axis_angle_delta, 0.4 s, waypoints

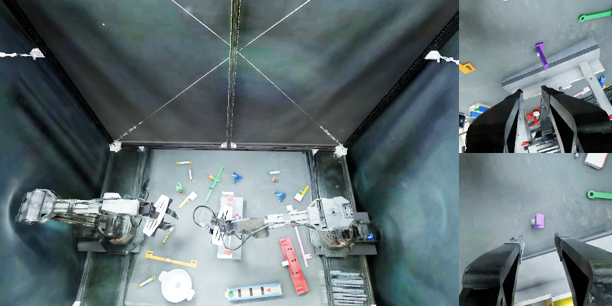R 10 68 115, 21 49 -85, 96 -29 7, 30. L 8 214 171, 2 -45 -89, 89 -40 22, 18. Camera -219 19 1244, 45 -2 -89, 1 -100 2

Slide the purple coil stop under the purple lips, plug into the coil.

right position: 0.3 0.1 -0.9; rotation: -0.02 0.95 -0.31 3.5; gripper: 2.9
left position: -0.1 0.0 -0.3; rotation: 0.34 -0.34 -0.88 0.9; gripper: 1.8
